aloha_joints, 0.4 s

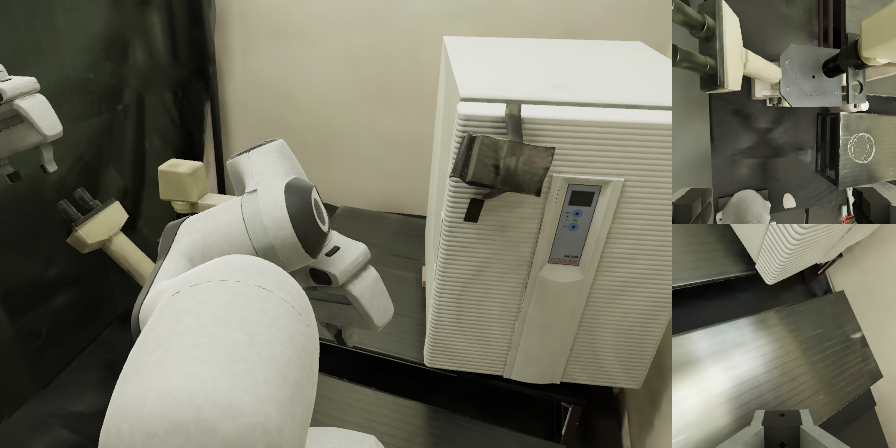R joints 19 -63 0 -165 -23 94 90, 223 -283 354, 1 -40 -91, -39 -85 37, 0. L joints -2 -46 13 -137 -11 90 52, 302 301 482, 0 -35 -94, 0 -94 35, 78. Camera -312 -458 847, 82 29 -49, 33 -94 0
[-0.034, -0.795, 0.231, -2.398, -0.187, 1.572, 0.915, 1.00, 0.338, -1.104, -0.002, -2.879, -0.401, 1.633, 1.571, 0.00]

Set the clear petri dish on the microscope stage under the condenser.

[-0.034, -0.795, 0.231, -2.398, -0.187, 1.572, 0.915, 1.00, 0.417, -0.998, 0.006, -2.985, -0.402, 1.784, 1.548, 0.00]
